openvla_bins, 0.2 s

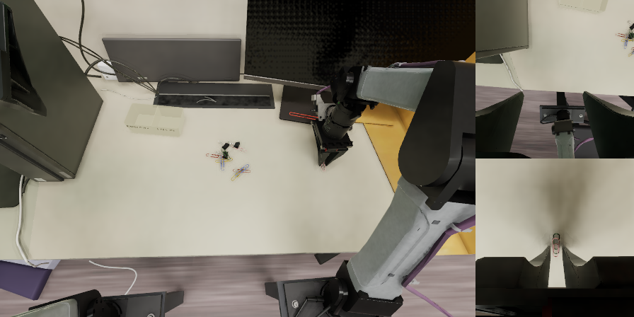R 246 5 618, -4 50 87, 100 -4 7, 17. L -304 -68 274, -9 0 100, 99 -5 9, 87. Camera 544, 5 -49 -87

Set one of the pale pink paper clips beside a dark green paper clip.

129 127 128 128 128 128 54 128 128 128 128 128 128 255
